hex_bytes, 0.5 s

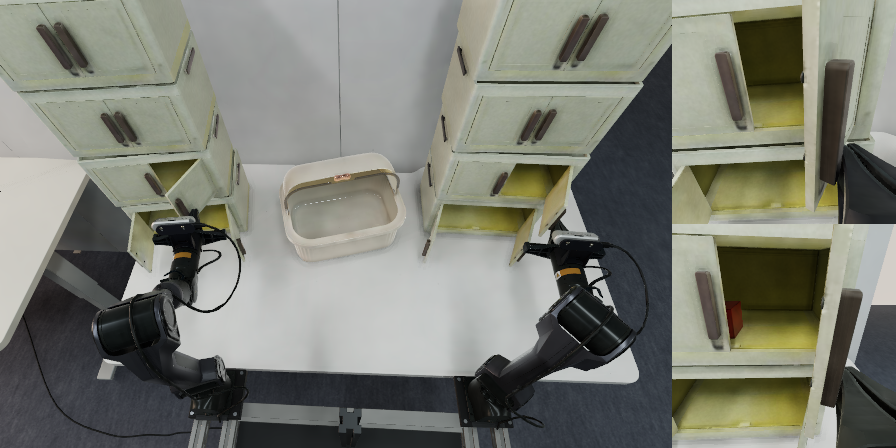R 509 771 483, 14 10 99, 99 -5 -13, 0. L -370 775 528, -12 14 98, 99 5 11, 0. Camera 1024, -2 84 54, 100 2 0

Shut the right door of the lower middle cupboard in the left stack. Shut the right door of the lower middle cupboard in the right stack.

84D5879A68AD82F823FFF8336899D88897D2814FFF
